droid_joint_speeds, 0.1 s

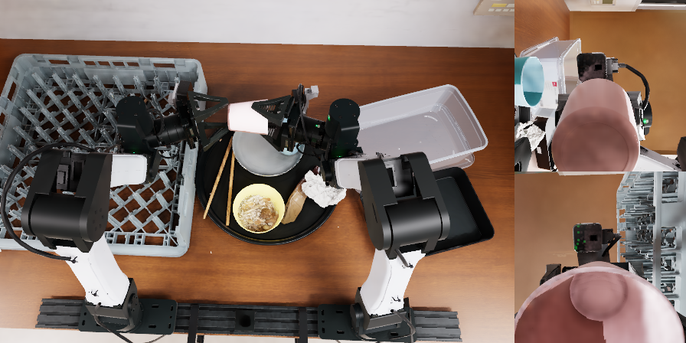R joints 12 111 48 60 -61 90, 398 -14 189, 30 95 -2, -4 -1 -100, 74. L joints -4 109 45 60 66 -87, 397 60 195, 32 -95 -1, 2 0 100, 94. Camera -47 -32 912, 40 2 -92, 3 -100 -1

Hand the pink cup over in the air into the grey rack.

[0.00, 0.01, -0.01, 0.04, 0.00, 0.01, 0.34, -0.21, 0.05, 0.09, -0.02, -0.20, 0.00, 0.04]
